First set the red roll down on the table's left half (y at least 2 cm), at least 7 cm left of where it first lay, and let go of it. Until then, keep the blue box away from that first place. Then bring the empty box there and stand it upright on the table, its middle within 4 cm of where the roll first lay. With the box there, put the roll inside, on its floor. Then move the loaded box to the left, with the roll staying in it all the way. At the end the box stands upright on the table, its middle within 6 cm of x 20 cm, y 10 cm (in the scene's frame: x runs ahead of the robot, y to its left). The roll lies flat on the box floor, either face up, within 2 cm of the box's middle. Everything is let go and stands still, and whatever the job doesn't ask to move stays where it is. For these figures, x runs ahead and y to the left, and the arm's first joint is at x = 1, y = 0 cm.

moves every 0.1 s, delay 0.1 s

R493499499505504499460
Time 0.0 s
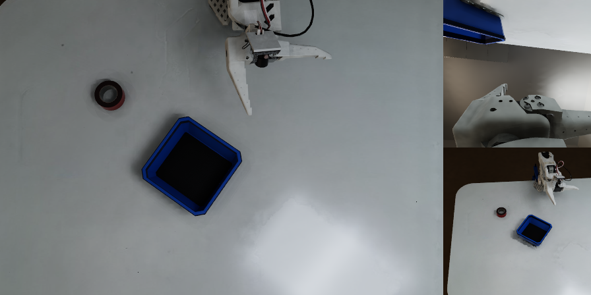C580 R512644288507521403401490491114

R485495499507509498460
R475493498513515496460
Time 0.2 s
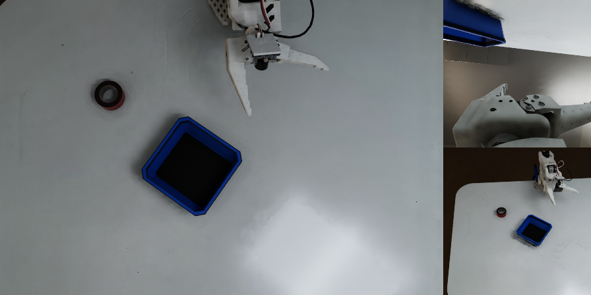C580 R511644288505526404401491492094

R468493497517520493474
R462494497520524491486
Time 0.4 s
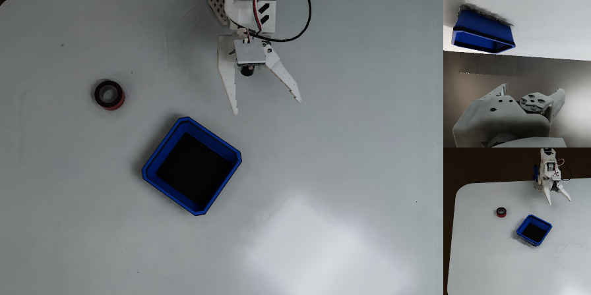C580 R506644288495538408400494503068

R457495497521527489494
R454497498521529488500
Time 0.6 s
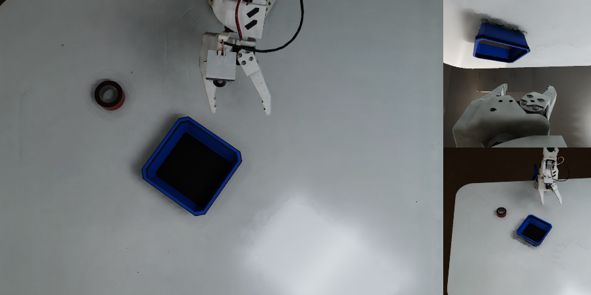C580 R498643288483554417402500520060

R453500500520529487500
R452505503519529486500
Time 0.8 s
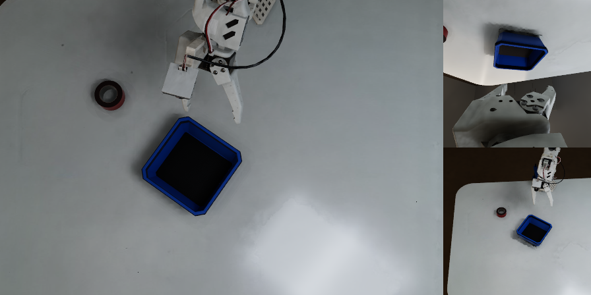C580 R489644288474569432408504540059

R451509506518529485500
R451514511517530484500
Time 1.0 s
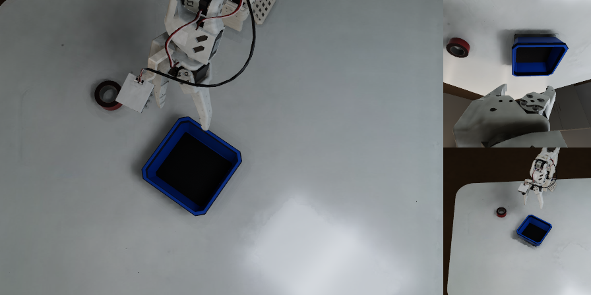C580 R482645289471578445416506554059

R452517515516530483500
R456521520515529483500
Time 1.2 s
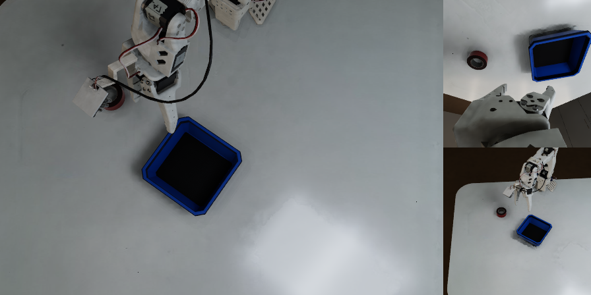C580 R470650292473591468434507575059

R459525524514528483500
R468524524511524485500
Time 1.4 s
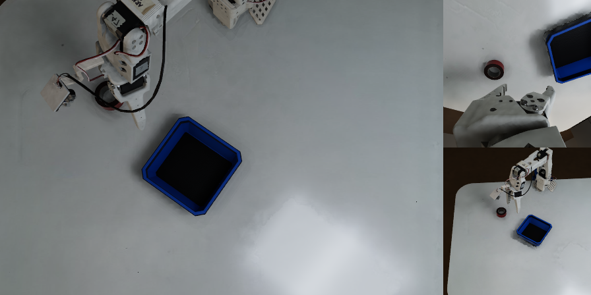C580 R462655297481597484451505587059

R476524522509520487500
R485518515506513491500
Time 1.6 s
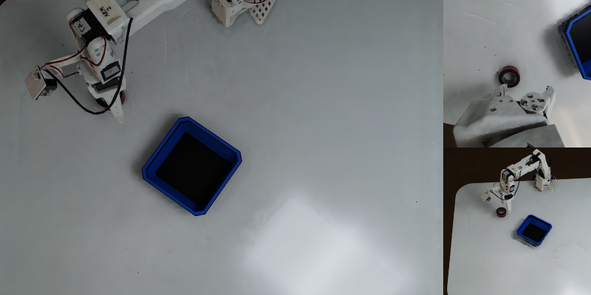C580 R458659300489599492463503593059

R491514510504508494500
R494505504501504498500
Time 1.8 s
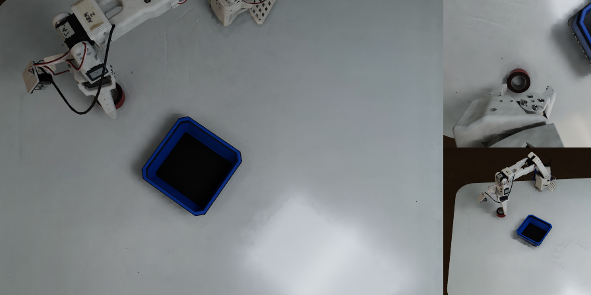C580 R455664304497600499472500596059

R495499502
R496496500499502502500
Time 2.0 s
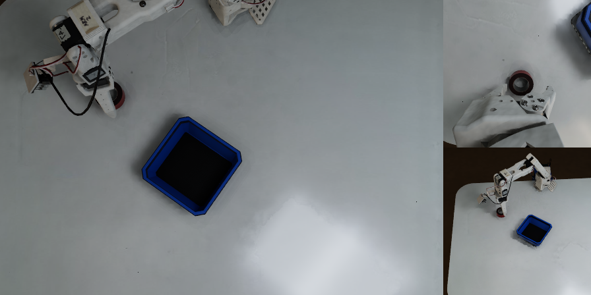C580 R455666305500600501474499596059

R497497500
R497497501
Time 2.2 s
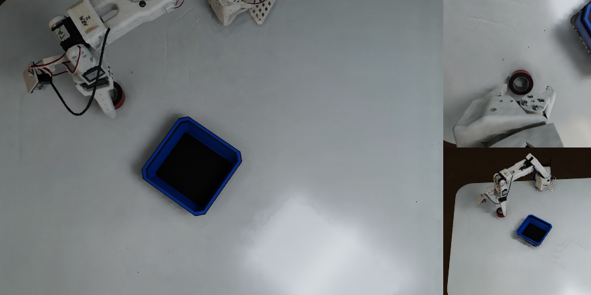C580 R455666305500600501474499596059

R497497501
R497497500
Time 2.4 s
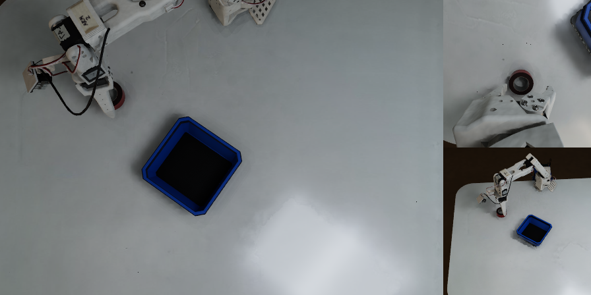C580 R454666305500600501474499597059

R498498500
hold
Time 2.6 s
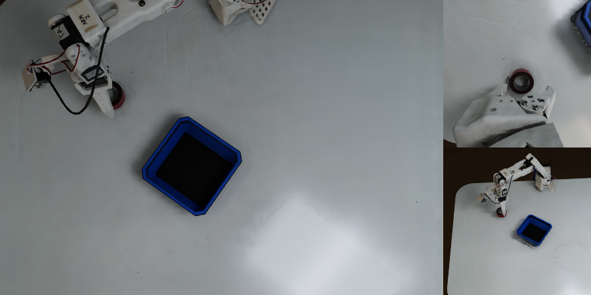C580 R454666305500600501475499597059

hold
hold
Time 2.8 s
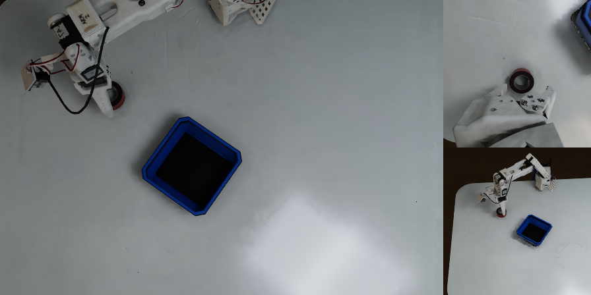C580 R454666305499600501475499597059

R499509501
R499519501501501498500
R500519502
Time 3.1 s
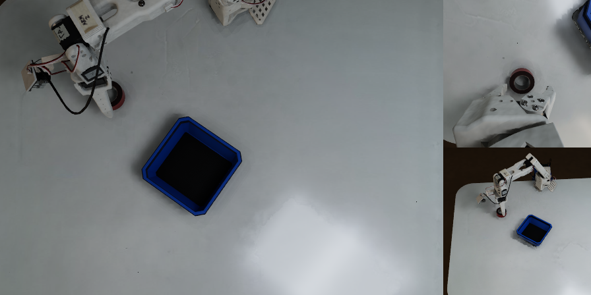C580 R454667305499600500475499597059

R501517501
R502510499501499499487
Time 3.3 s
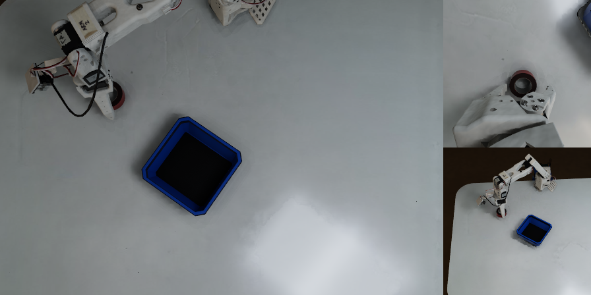C580 R453670305500600501476499597059

R502505497501498499487
R501502497500498500460
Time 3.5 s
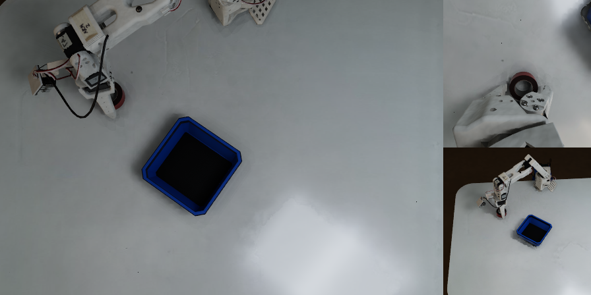C580 R454672305501600501476499597052

R501501498500499500460
R501501498500499500460
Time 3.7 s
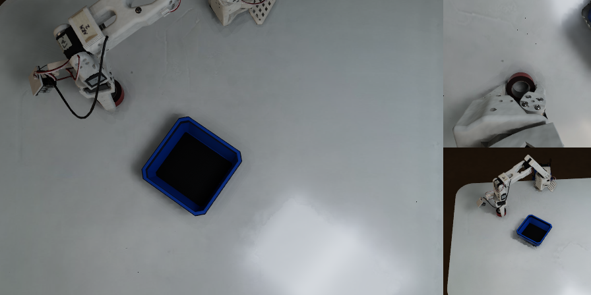C580 R454673305501600502476499597043

R501501498500499500460
R501500498500499500460
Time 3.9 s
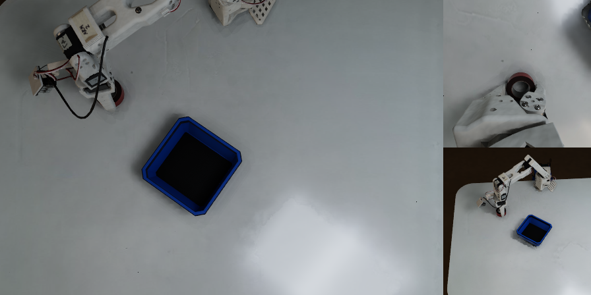C580 R454673305501600502476499597043

R501495499
R500490499500499501490
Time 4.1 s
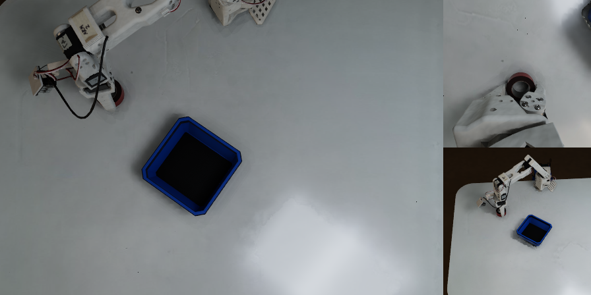C580 R454673305501600502476499597043

R500484499499499502490
R500479499
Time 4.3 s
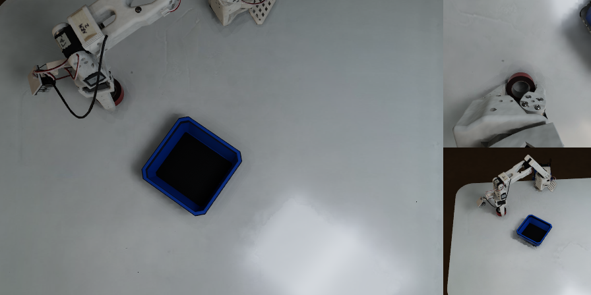C580 R454671306502600502476498597043

R499484498
R499494498
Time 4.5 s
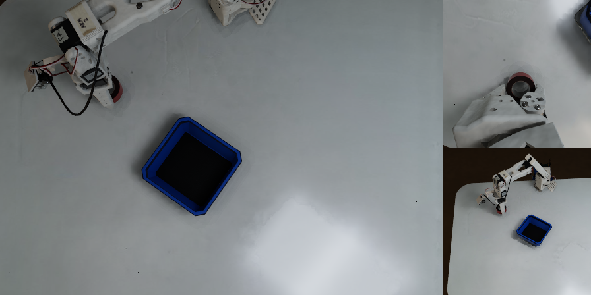C580 R454668305501600502476499597043

R500498499
R500497499
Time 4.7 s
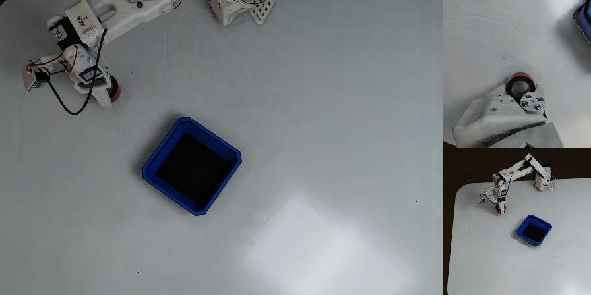C580 R453667305500600501476499597043

R500498499
hold
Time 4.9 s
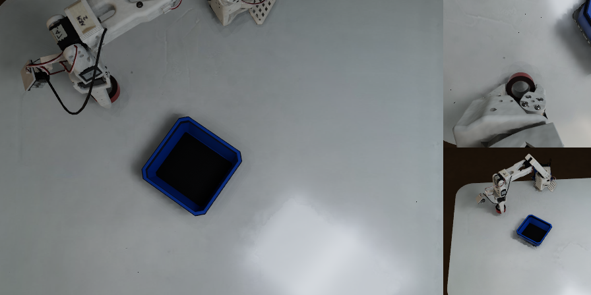C580 R453667305500600501476499597043

hold
R503490499499499502490
R507481498498498503490
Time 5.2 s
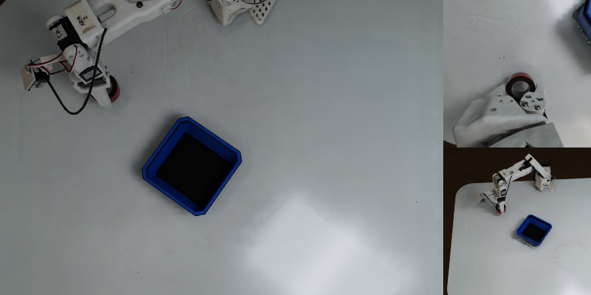C580 R453666305499600501476499597043

R525481495499491501490
R542486492502484498490
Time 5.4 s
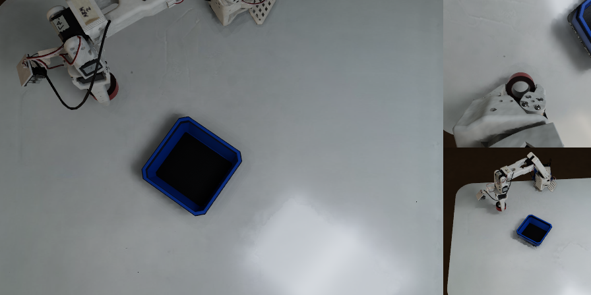C580 R455662305497600499474500597043

R555492488502476499490
R563496487501471500490
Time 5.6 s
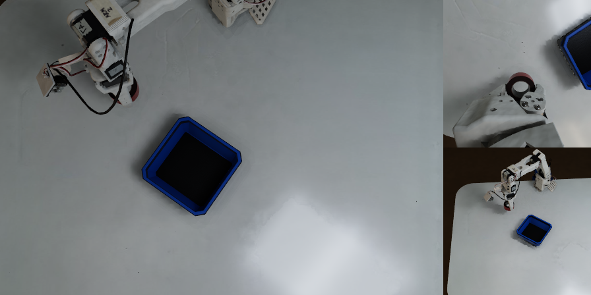C580 R465659303499600501462499592043

R566499487501465500490
R565500487500462500490
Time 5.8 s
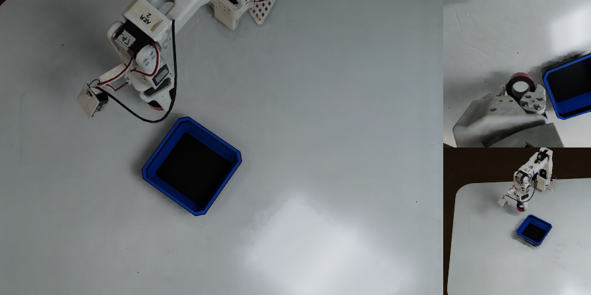C580 R479659300500600502442498581043

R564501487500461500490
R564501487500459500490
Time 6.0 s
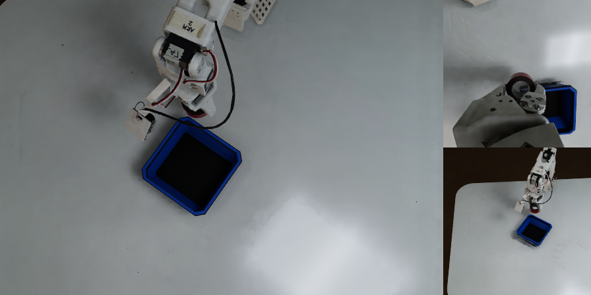C580 R492658297500600503422498562043

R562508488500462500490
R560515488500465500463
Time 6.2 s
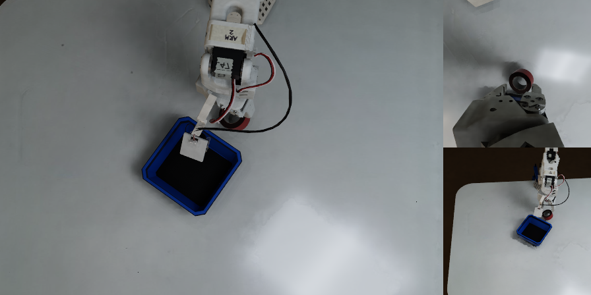C580 R504659294499600502407498538027

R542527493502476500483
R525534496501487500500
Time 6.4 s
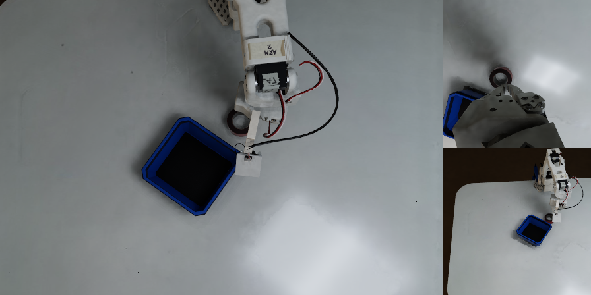C580 R515662291499600500401499516000

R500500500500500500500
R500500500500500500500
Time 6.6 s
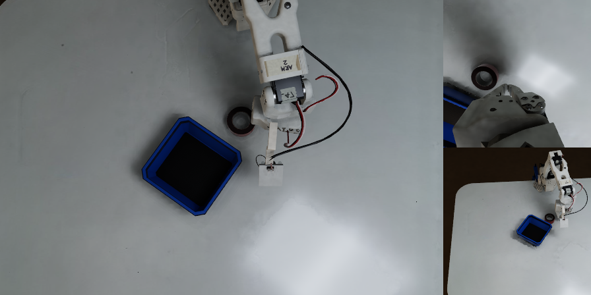C580 R519667290498600501400498509000

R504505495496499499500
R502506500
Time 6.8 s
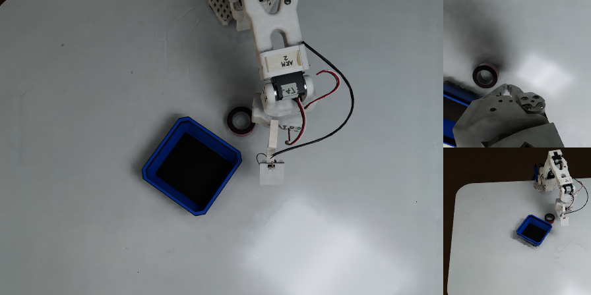C580 R519665289499600498400499509000

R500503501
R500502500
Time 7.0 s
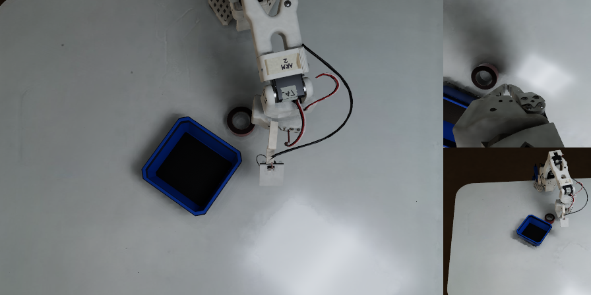C580 R519667289499600498400499510000

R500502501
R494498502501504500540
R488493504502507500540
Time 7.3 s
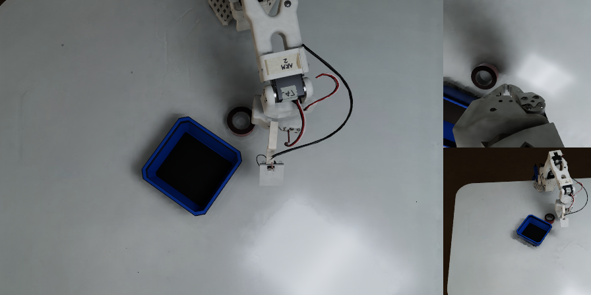C580 R519667289499600498400499510000

R479493506502514500540
R470495507501522500530
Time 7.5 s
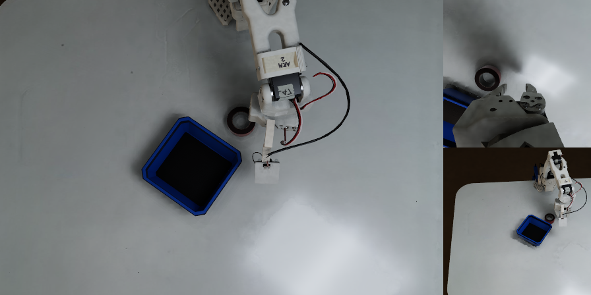C580 R517666290499600500401499515034

R470498508502522500518
R473500507502520500508
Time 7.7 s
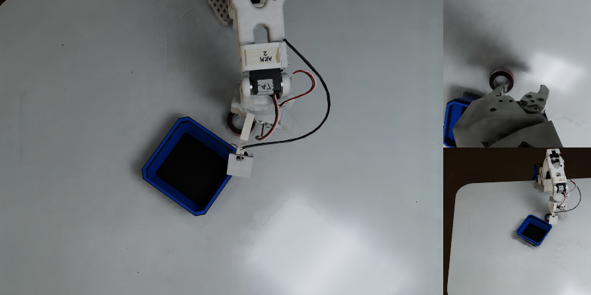C580 R511665292499600501405498530053

R481502505501514500500
R487504504500510500500
